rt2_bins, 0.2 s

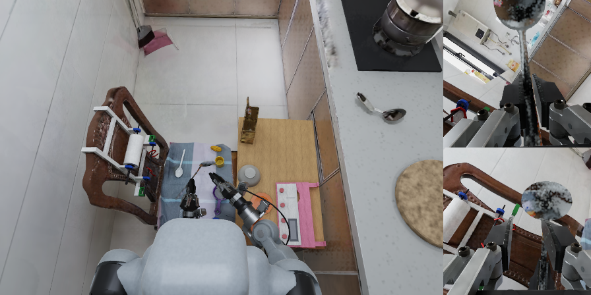R 381 13 356, 70 71 -6, 34 -41 -85, 32. L 376 104 271, 97 -1 24, 19 -58 -79, 9. Camera 28 -34 1420, 41 2 -91, 5 -100 1

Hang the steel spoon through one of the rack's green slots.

0 128 128 128 128 128 128 177 132 125 138 138 118 126 255
